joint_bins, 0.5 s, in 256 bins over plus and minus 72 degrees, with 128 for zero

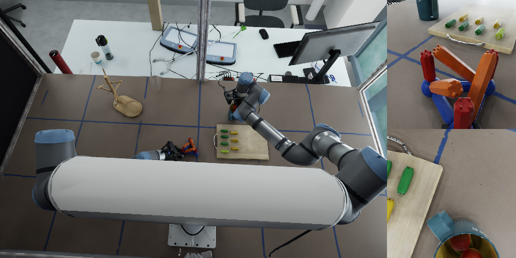R joints 54 -41 63 -80 125 -64, 700 -251 111, 0 0 -100, 94 34 0, 33. L joints -19 -113 -77 -173 -85 -20, 400 90 20, 39 -67 -63, -86 -50 0, 34. Camera -144 5 1489, 44 1 -90, 4 -100 1

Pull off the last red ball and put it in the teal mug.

128 128 128 127 127 129 141 128 128 128 128 128 128 1
